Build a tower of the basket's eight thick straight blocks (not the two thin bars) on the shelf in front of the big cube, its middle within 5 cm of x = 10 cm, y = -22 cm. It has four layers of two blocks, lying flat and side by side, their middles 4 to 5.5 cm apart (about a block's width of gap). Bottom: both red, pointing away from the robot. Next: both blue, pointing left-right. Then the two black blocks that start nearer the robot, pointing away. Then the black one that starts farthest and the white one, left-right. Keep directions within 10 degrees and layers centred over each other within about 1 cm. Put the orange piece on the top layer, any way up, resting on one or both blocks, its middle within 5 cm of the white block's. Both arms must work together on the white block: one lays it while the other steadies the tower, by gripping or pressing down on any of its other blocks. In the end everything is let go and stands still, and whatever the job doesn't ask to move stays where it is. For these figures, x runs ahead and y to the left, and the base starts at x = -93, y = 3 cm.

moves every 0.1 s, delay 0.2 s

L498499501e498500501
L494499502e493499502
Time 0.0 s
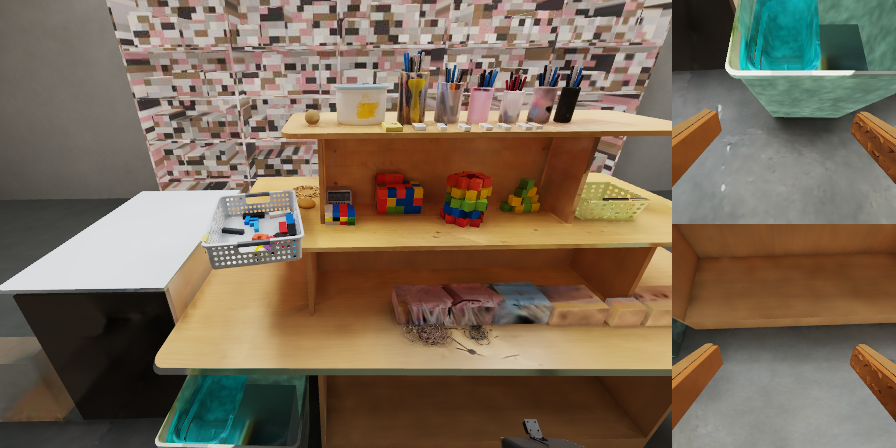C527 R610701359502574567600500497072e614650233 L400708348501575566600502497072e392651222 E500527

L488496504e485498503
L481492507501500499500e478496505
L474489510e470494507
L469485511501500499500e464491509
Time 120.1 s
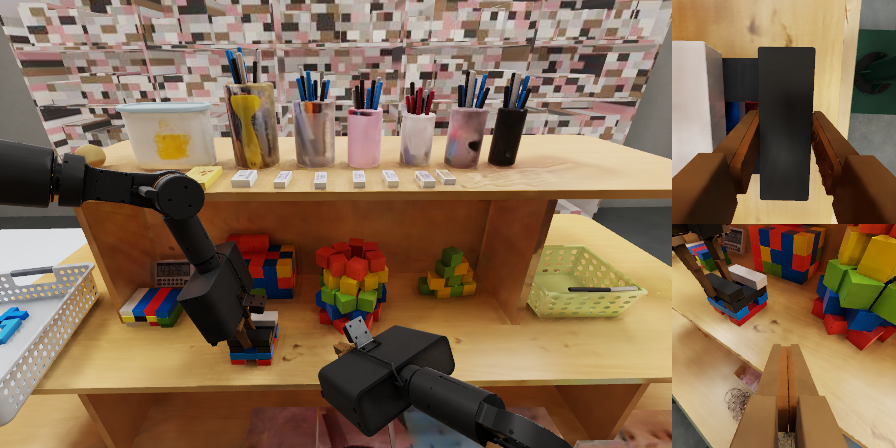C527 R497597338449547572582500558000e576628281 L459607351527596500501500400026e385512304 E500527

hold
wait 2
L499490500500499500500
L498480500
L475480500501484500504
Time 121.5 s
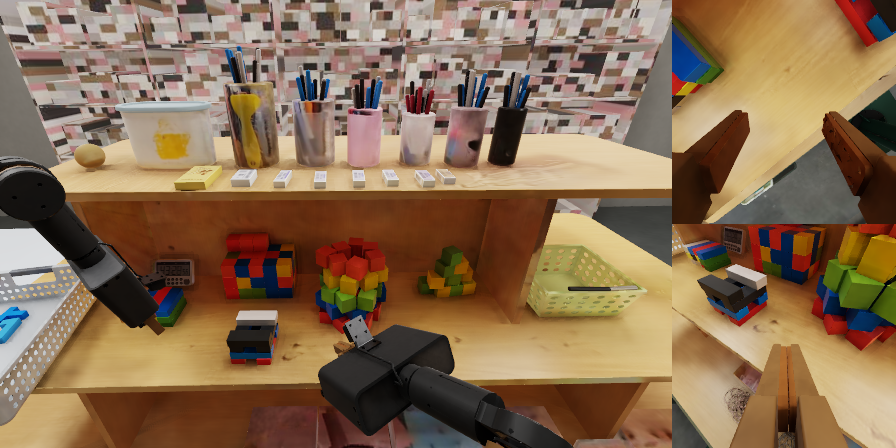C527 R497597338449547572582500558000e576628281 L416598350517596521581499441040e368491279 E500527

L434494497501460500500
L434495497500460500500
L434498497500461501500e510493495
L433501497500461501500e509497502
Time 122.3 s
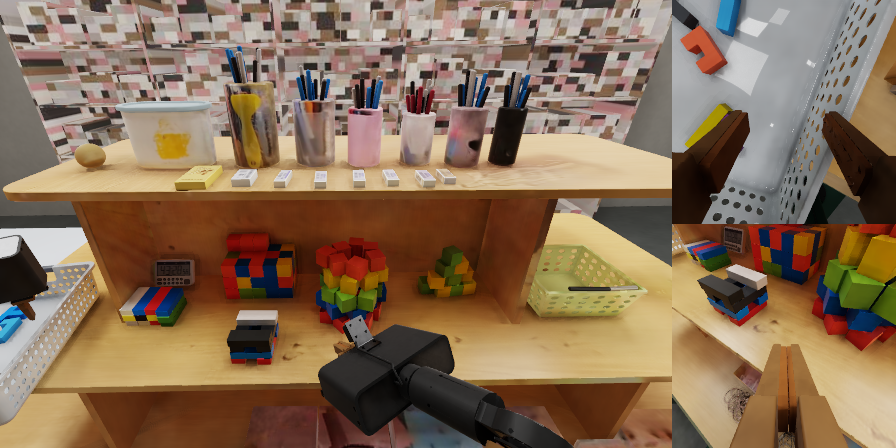C527 R497597338449547572582500558000e576628281 L358596349485596523582499557040e376482271 E500527

L455535497500473501500
L476533498499486500500e486519520
L493526498499497500500e484513510
L499514499
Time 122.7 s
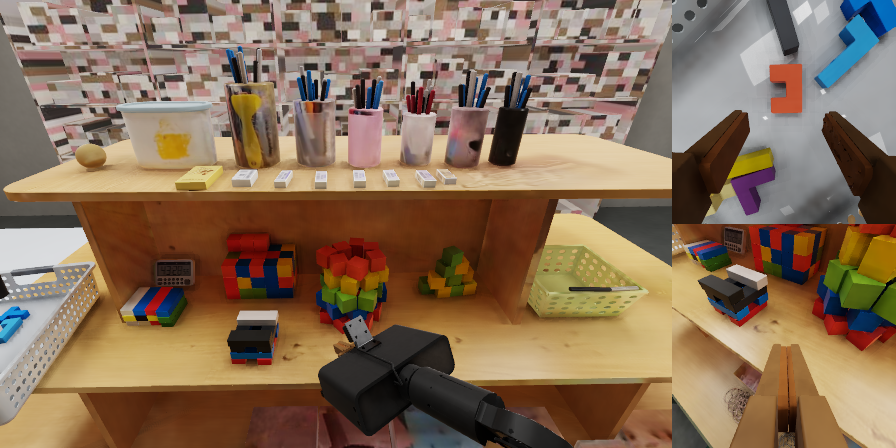C527 R497597338449547572582500558000e576628281 L335607348475596512547501588040e376489282 E500527

L500504499
hold
hold
L501506503500499500500
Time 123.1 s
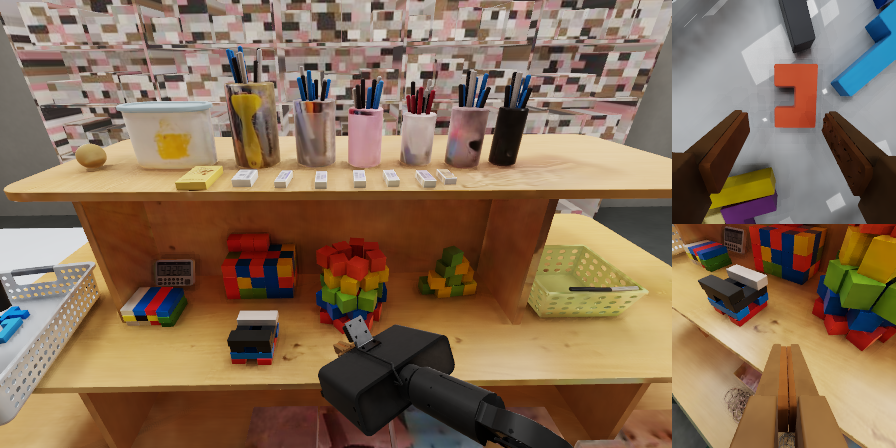C527 R497597338449547572582500558000e576628281 L336611348476596513547500588040e373492285 E500527

L502513506500498500500
L502516503
L501515500
L500508500500500500495
L500502500500500500495
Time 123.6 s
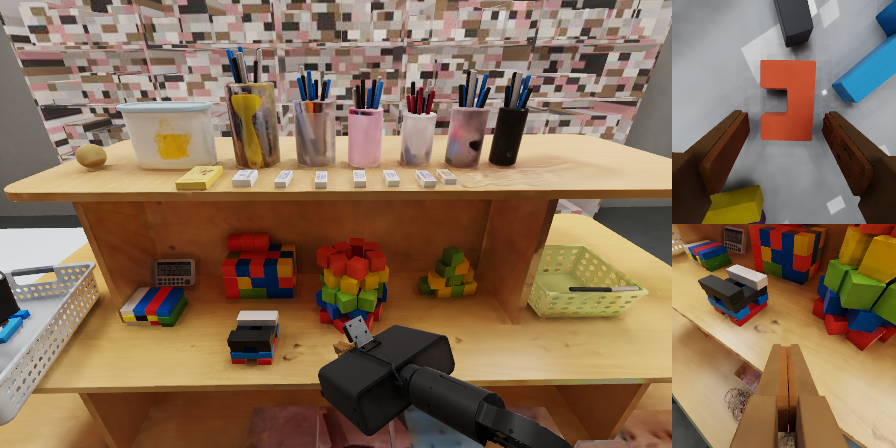C527 R497597338449547572582500558000e576628281 L336617350475596513545500589040e374494288 E500527

L500500500500500500491
L500500500500500500491
L500500500500500500491
L500500500500500500491
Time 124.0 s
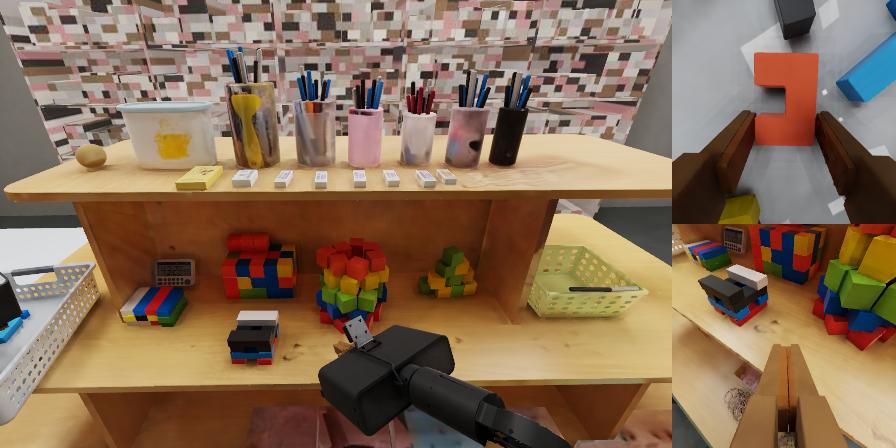C527 R497597338449547572582500558000e576628281 L336617350475596513546500589028e374495289 E500527

L500500500500500500492
L500500500500500500495
L500500500500500500495
L500489500500500500506
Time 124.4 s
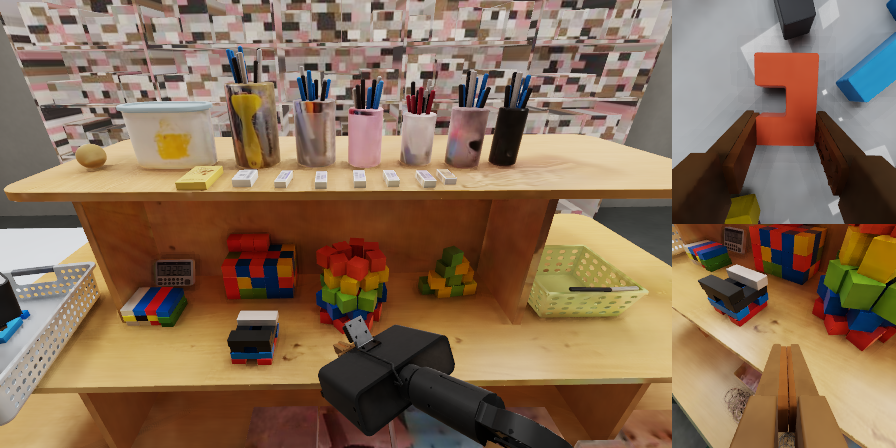C527 R497597338449547572582500558000e576628281 L336617350475596513546500589027e374495289 E500527

L500479500
L503463501
L506450502e497481472
L508459503e497485478
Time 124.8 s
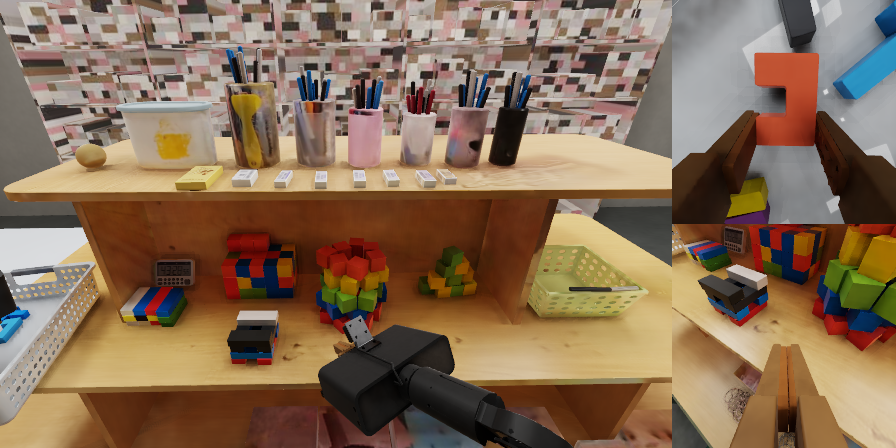C527 R497597338449547572582500558000e576628281 L336609348475596511545501589027e374492285 E500527

L510473503
L505487501
L501497501
hold
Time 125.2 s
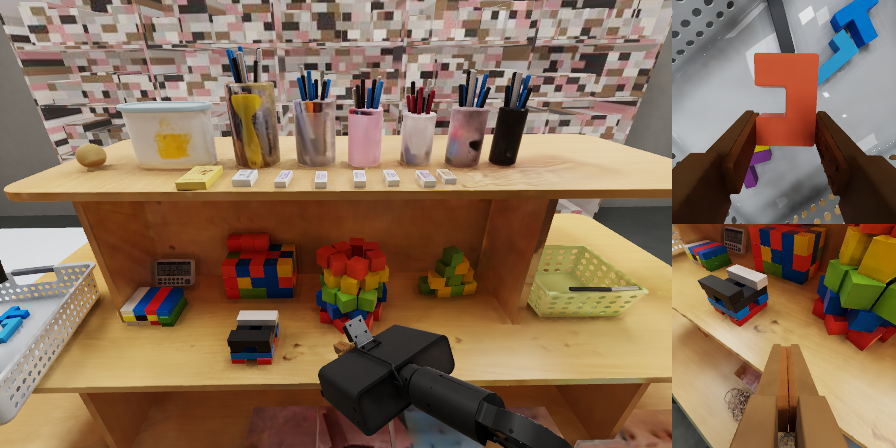C527 R497597338449547572582500558000e576628281 L340596350476596512546501589027e374487278 E500527

hold
L509499500500501500500
L518498501500502500500
L535497502500505500500
L550496502500508500500
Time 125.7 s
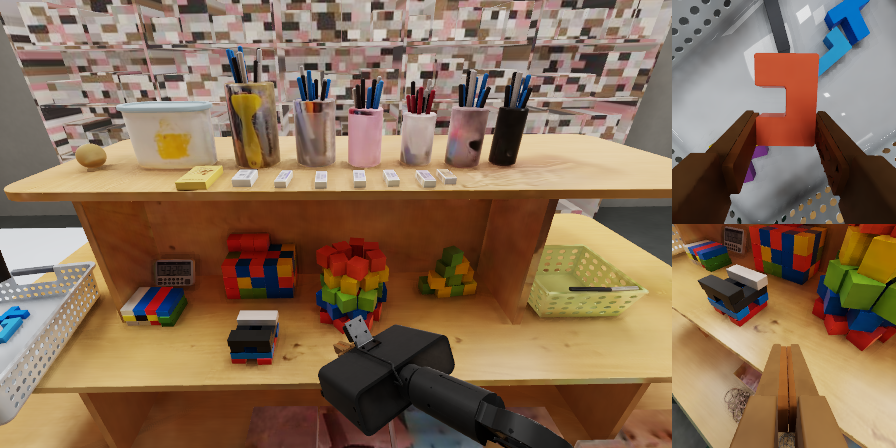C527 R497597338449547572582500558000e576628281 L343596350475596512547501588027e377486278 E500527

L557495503500509500500
L560495503500509500500e520494495
L560496502500510500500e518496496
L561497502500510500500
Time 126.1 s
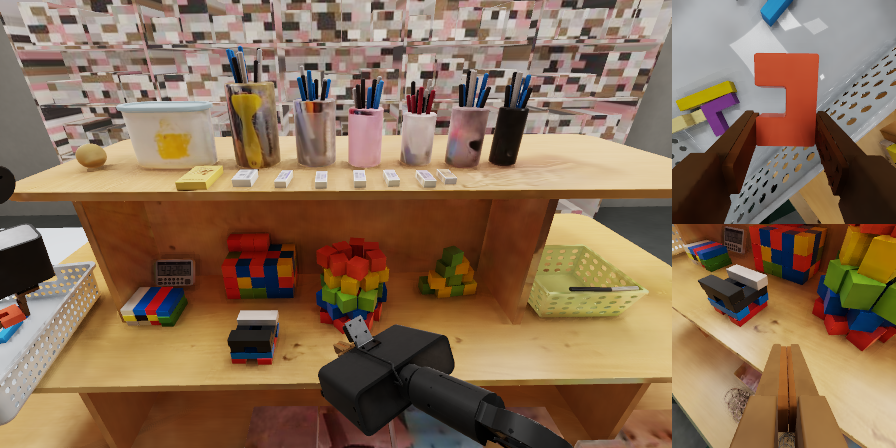C527 R497597338449547572582500558000e576628281 L367594351477596515557500582027e387483276 E500527

L562498502500509501500
L561499501500510501500
L560500500500510500500e514502502
L561500500500509500500e512504505
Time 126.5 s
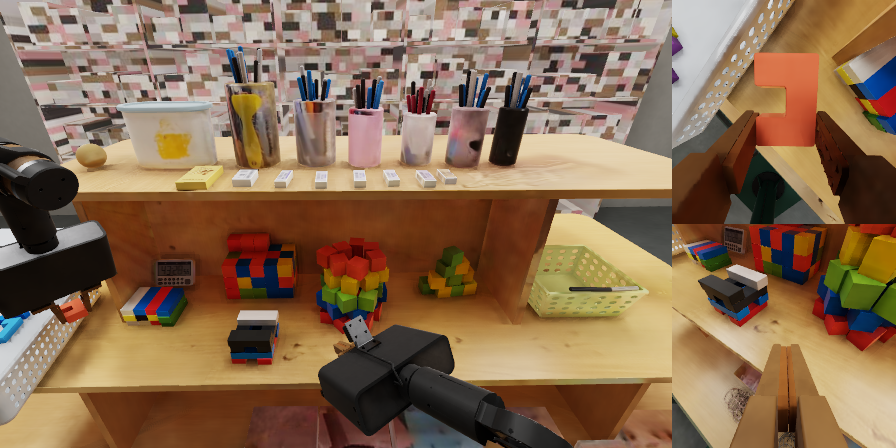C527 R497597338449547572582500558000e576628281 L391593351480596519567500574027e395482275 E500527

L562501500500509500500
L561501501500510500500
L561501500500510500500
L562502500500509500500e519511511
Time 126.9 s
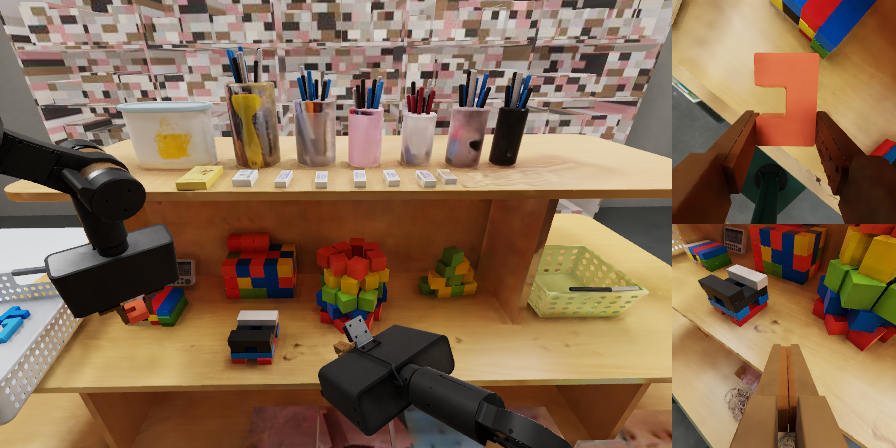C527 R497597338449547572582500558000e576628281 L417593351482596521577500564027e404483276 E500527

L557505503500508501500e516515517
L554508506500508500500
L537510506500505500500
L520510507
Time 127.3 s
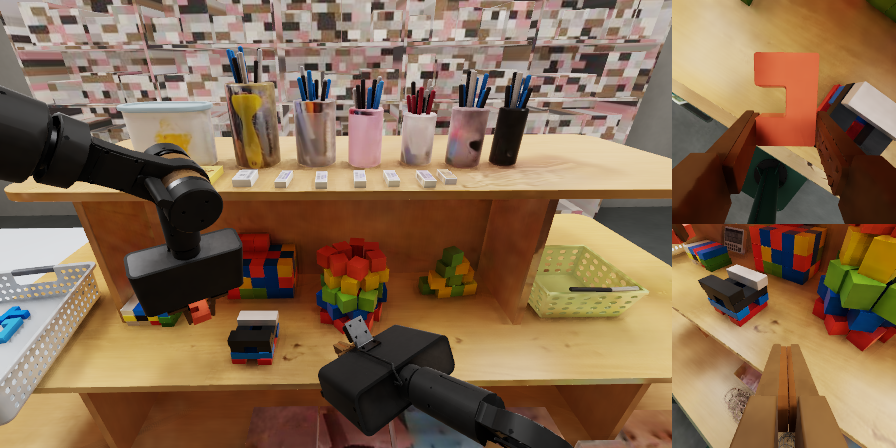C527 R497597338449547572582500558000e576628281 L446595352485596524585500552027e414489281 E500527

L509506504
L502502500e497503505
Le494502504
hold
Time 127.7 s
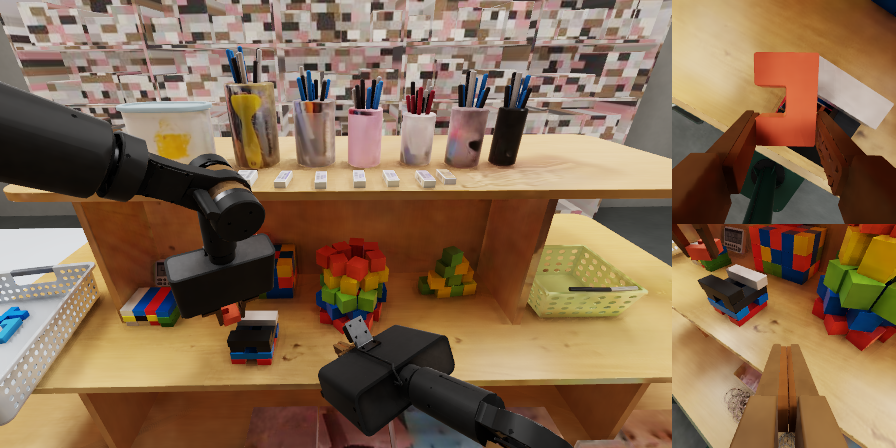C527 R497597338449547572582500558000e576628281 L451597354485596524586500551027e419492284 E500527

hold
hold
L505502504
L511504507
L518507512
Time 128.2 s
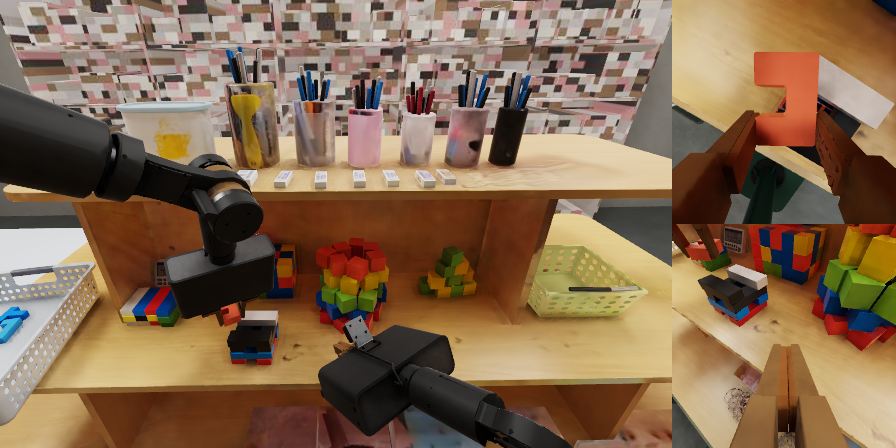C527 R497597338449547572582500558000e576628281 L452598354485596524586500551027e419494286 E500527

L523509515
L518510511
L511510506e504513511
L505509503e500509509
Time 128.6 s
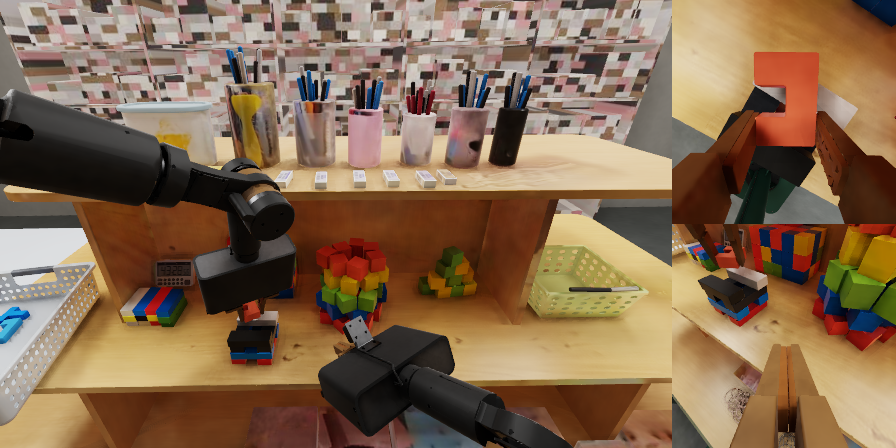C527 R497597338449547572582500558000e576628281 L459600359486596524586500551027e423498290 E500527

L502510500
L500506499499500500514
L500501500500500500513
L500500500500500500507
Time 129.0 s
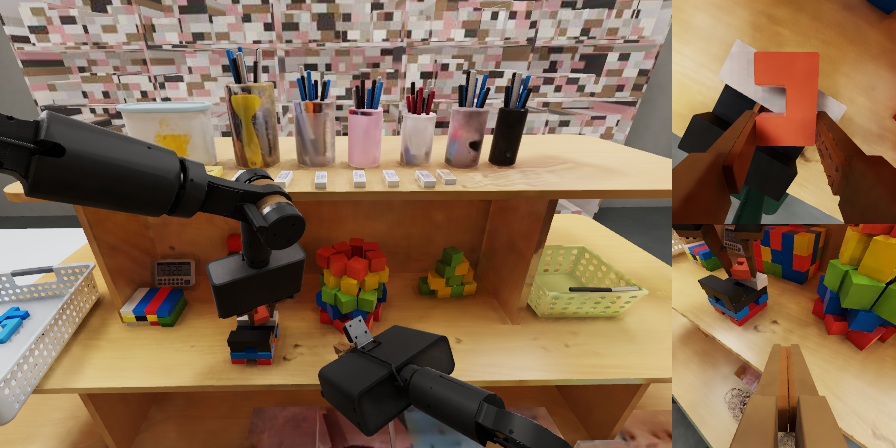C527 R497597338449547572582500558000e576628281 L462604360486596524586500551033e425502292 E500527

hold
hold
hold
hold
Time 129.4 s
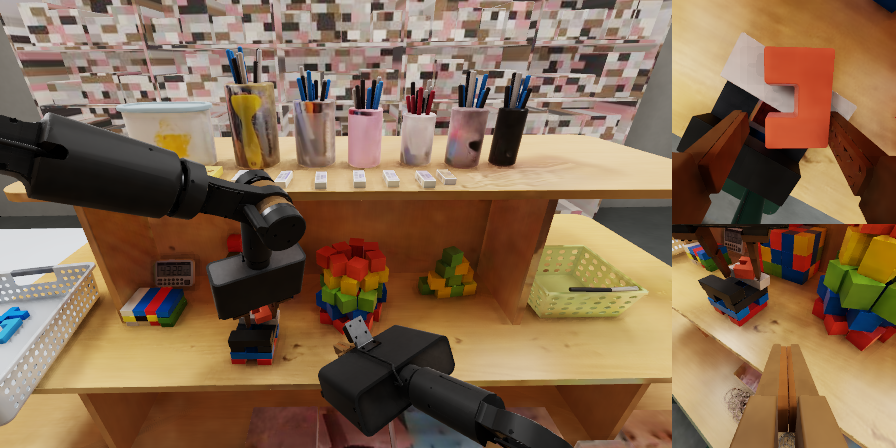C527 R497597338449547572582500558000e576628281 L462604360486596524586500551040e424502293 E500527

L500494500
L500487500
L497477495503500501500
L493469489505500503500
L484471476511500507500
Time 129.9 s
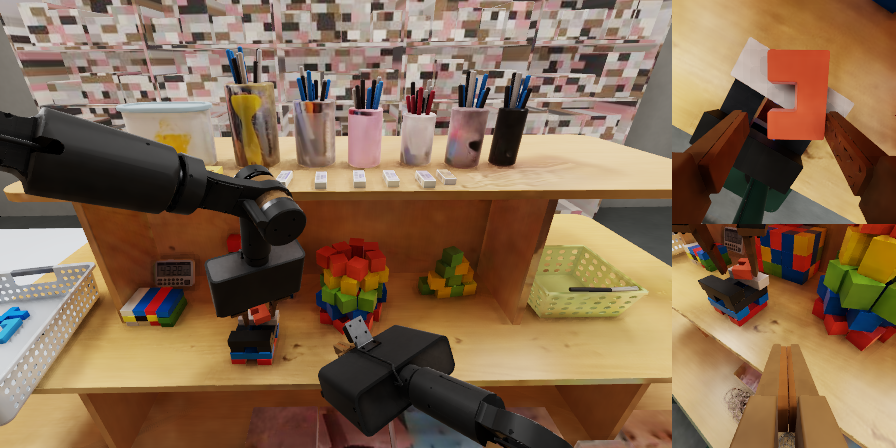C527 R497597338449547572582500558000e576628281 L461600359485596524586501551040e425498288 E500527

L477477464516500509500
L476479464515501509500
L479481471513501508500
L485486479509500506500
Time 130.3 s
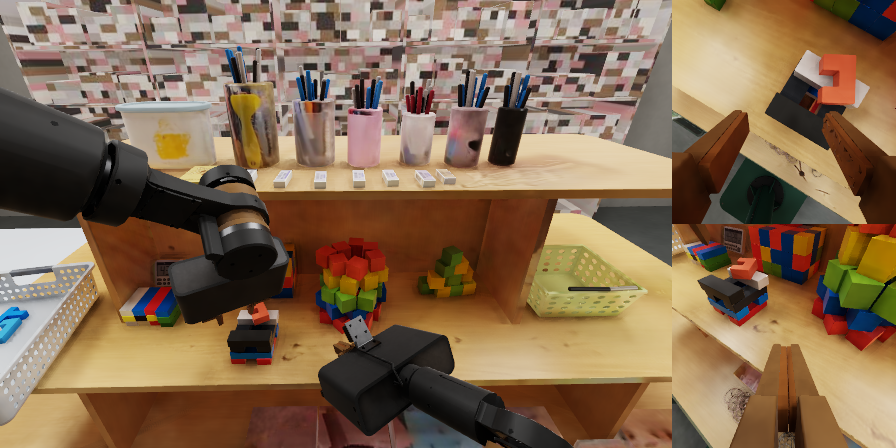C527 R497597338449547572582500558000e576628281 L452590346475587542586500551040e427486270 E500527

L491490487506500504500
L496496494503500502500
L499498499
hold
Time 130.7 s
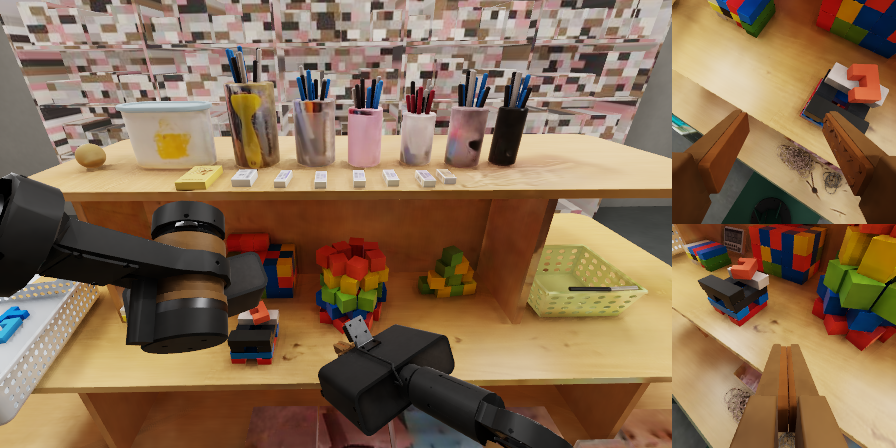C527 R497597338449547572582500558000e576628281 L447586339470581550586501551040e431481256 E500527

hold
hold
hold
hold
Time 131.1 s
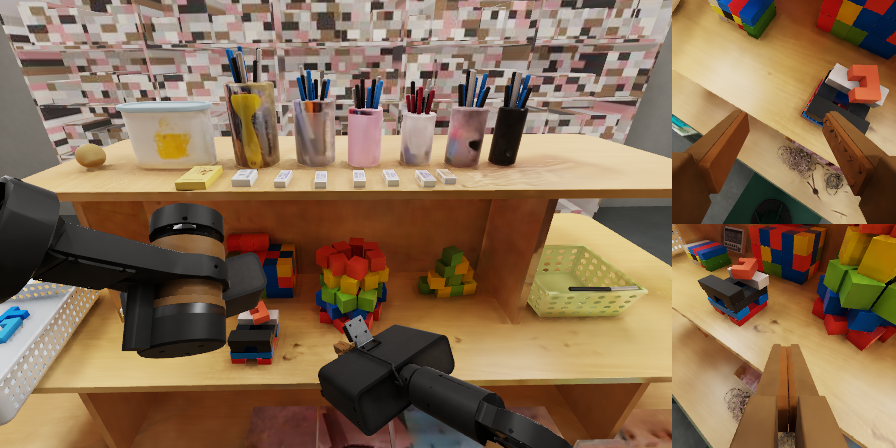C527 R497597338449547572582500558000e576628281 L448586340470581550586501551040e432481255 E500527

hold
hold
hold
hold
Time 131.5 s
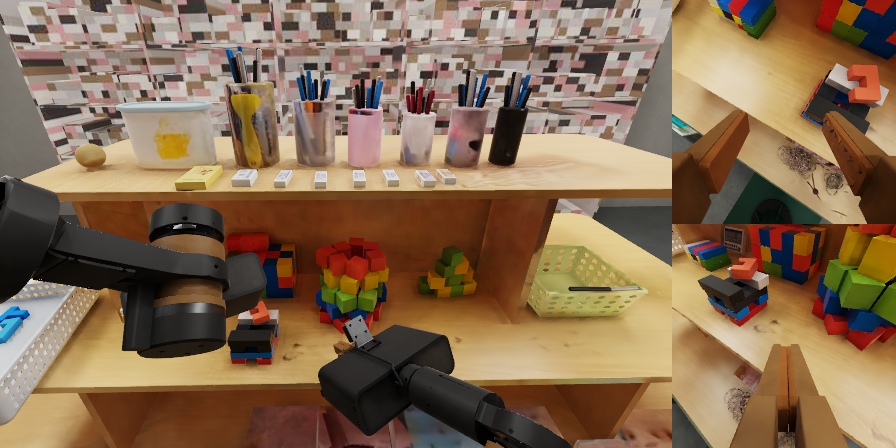C527 R497597338449547572582500558000e576628281 L448586340470581550586501551040e432481255 E500527

hold
hold
hold
hold
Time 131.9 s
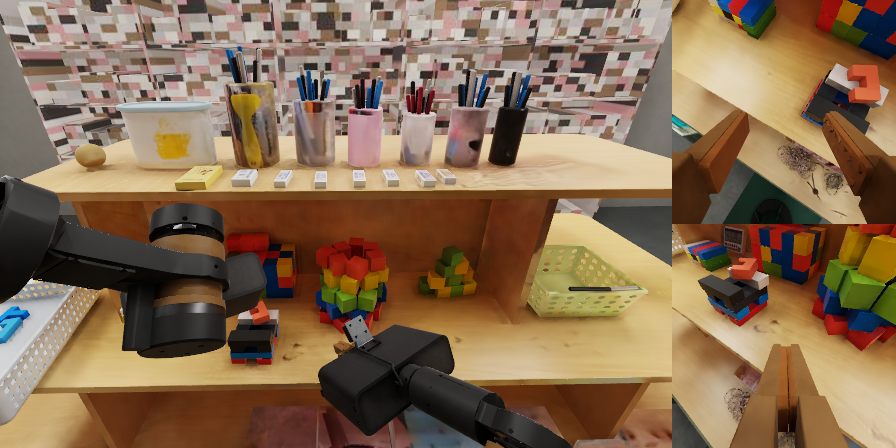C527 R497597338449547572582500558000e576628281 L448586340470581550586501551040e432481255 E500527

done
